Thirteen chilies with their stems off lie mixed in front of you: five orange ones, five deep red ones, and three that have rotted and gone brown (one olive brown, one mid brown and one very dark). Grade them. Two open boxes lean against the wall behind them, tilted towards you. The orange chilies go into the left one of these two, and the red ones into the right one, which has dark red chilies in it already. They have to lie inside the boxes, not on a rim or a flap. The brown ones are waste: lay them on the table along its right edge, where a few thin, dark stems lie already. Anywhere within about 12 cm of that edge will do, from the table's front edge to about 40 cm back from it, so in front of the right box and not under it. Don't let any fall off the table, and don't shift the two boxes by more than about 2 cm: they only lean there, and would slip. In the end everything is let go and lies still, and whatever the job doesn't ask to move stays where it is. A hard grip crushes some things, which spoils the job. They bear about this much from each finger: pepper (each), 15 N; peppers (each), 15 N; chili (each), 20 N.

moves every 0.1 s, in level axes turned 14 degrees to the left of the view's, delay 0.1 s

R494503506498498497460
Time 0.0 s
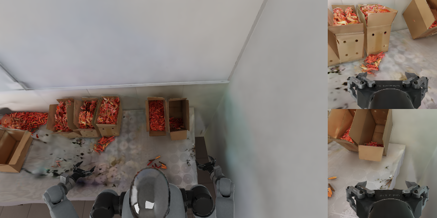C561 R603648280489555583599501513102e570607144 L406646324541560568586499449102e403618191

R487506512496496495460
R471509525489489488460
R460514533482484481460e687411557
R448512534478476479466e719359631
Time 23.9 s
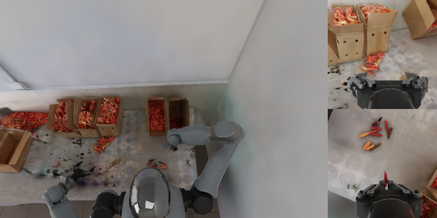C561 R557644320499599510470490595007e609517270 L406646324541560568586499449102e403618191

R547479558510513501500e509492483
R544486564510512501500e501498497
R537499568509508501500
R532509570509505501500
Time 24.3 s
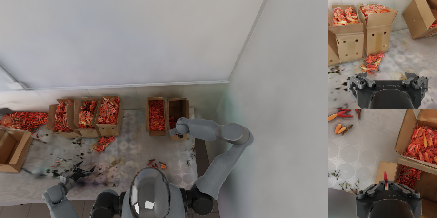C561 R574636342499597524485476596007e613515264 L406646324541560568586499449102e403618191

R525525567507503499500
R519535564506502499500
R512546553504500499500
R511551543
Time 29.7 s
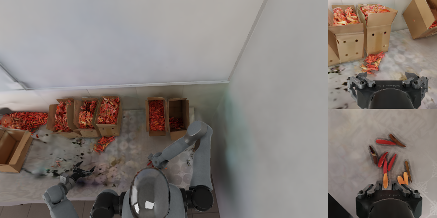C561 R526686287495600500577504563017e588554296 L406646324541560568586499449102e403618191

R499501499500500500492
R499501498
hold
hold
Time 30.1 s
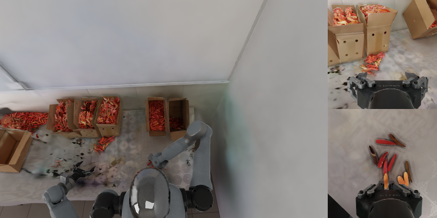C561 R526686287494600500578504563011e588554296 L406646324541560568586499449102e403618191

R500493502
R501485505
R502467517500498500500e514477492
R503454525501497501500e516466489
R501457529503497501500
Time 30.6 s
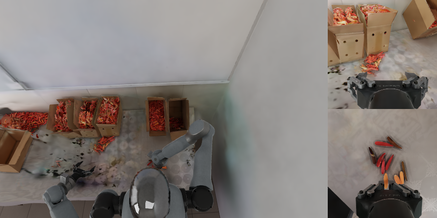C561 R527678291495600499576504565011e590549295 L406646324541560568586499449102e403618191

R501466522503497501500
R500482511
R500494504
hold
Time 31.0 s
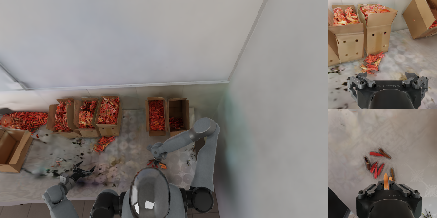C561 R527667299494600502575503567011e593539292 L406646324541560568586499449102e403618191

hold
hold
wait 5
R501490507501498500500
R502480514502497500500
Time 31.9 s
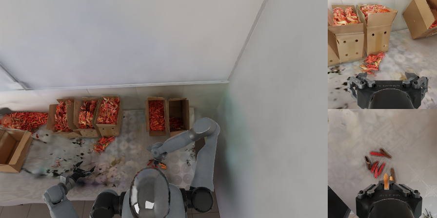C561 R527666298494600502574503567011e593538291 L406646324541560568586499449102e403618191

R504463531505495501500
R505452542507492501500e500453482
R506447551509492501500e484435478
R510448555510492500500
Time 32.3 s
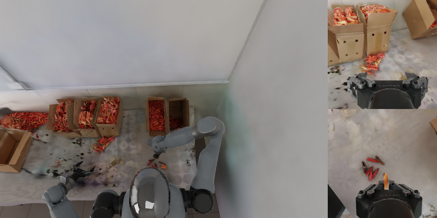C561 R528652310491599507567501574011e594526286 L406646324541560568586499449102e403618191

R514453559510492499500
R513457561510493499500e481460480
R514465565511494499500e485476488
R514471568511495500500
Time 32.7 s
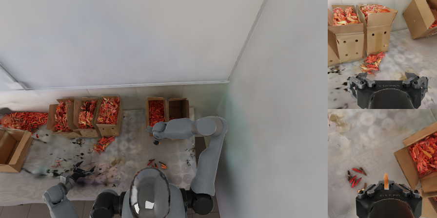C561 R533632336489597520555489583011e587507279 L406646324541560568586499449102e403618191

R515488569509497501500
R515501571508499501500e488513516
R515519566506501501500e483523524
R514527565506501500500
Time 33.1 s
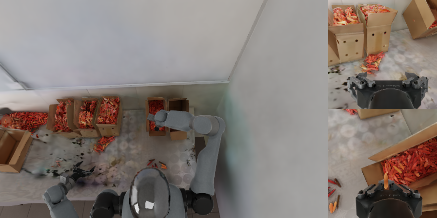C561 R537631359487595530552481583011e584510282 L406646324541560568586499449102e403618191

R513534557503501501500
R511534552
R509525538
R505515526
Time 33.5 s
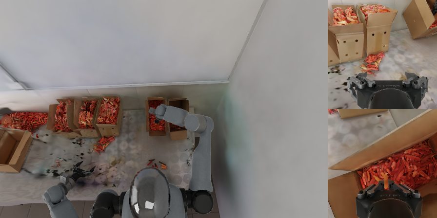C561 R542644380486594533553479582011e579523292 L406646324541560568586499449102e403618191

R502506513501501500508e502514505
R501502506501500500508e506509502
R499500502501500500506
R500500502
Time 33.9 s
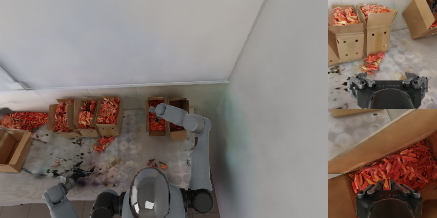C561 R543647384487593533553478582017e578529294 L406646324541560568586499449102e403618191

hold
hold
hold
R498491490
R496483480
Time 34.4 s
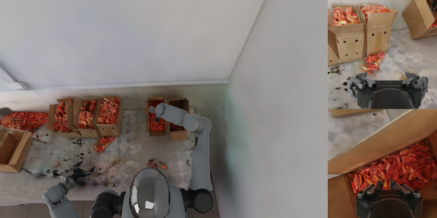C561 R543646384487593534553478582018e579528293 L406646324541560568586499449102e403618191

R490469460
R485461446499500500500
R477464436496499501500
R474470434495498500500
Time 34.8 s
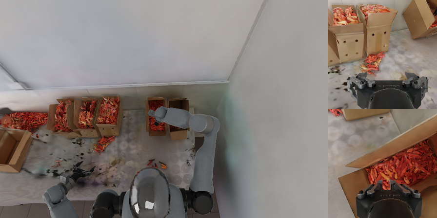C561 R538634368487594533554479581018e583516286 L406646324541560568586499449102e403618191

R472489432493498500500e492469481
R469502432493499500500e484476488
R472521434492499499500
R472533437491499500500
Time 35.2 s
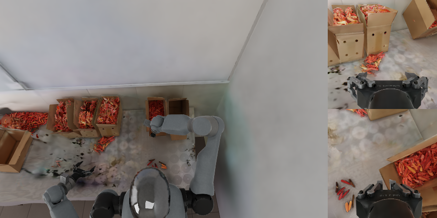C561 R525632338487596523554488583018e580506281 L406646324541560568586499449102e403618191

R475543441491500500500
R477548443491499500500
R479552445492499500500
R481555447492500500500e494547529
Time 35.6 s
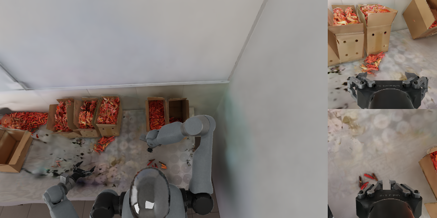C561 R515650317486598512555498584018e574515288 L406646324541560568586499449102e403618191

R485556449493500499500e501558529
R485555452493500500500
R489541465496500501500
R495528479e510542510
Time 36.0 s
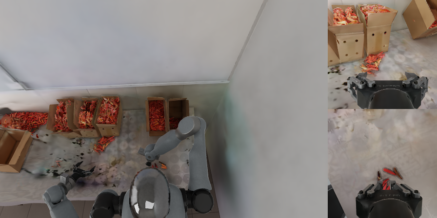C561 R510669301486599505555503583018e573531296 L406646324541560568586499449102e403618191

R499513491e513527504
R498505494
hold
hold
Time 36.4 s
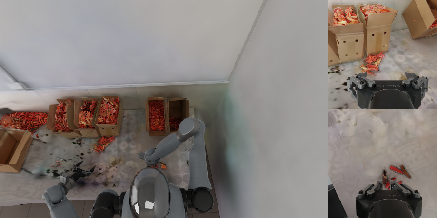C561 R509675298486599504555504583018e575541299 L406646324541560568586499449102e403618191

hold
R500510500
R500520499500501500500
R500527498e508536504
R500527500e511540502
R499520499
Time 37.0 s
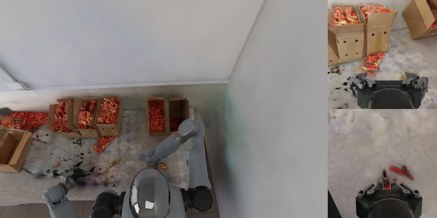C561 R509682298486599505555503583018e575548300 L406646324541560568586499449102e403618191

R500512500
R501506501500501500490
R500503500500500500490
R500501501500500500493
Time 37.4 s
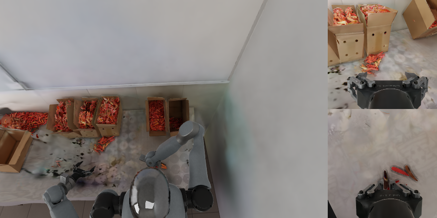C561 R509687297486599505556504583012e577555300 L406646324541560568586499449102e403618191

hold
hold
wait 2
R500494500
R501488499
